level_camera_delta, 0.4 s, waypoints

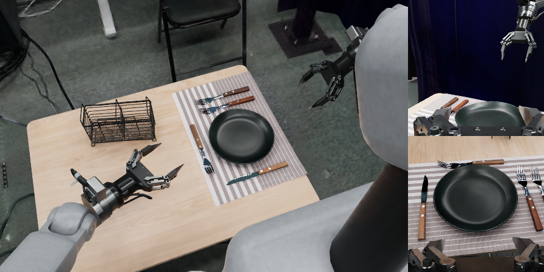R 292 867 691, -63 76 -16, -25 0 97, 87. L -94 847 482, 70 17 69, 70 0 -71, 87. Camera 1036, -1 84 54, 100 1 0

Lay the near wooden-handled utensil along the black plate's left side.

done
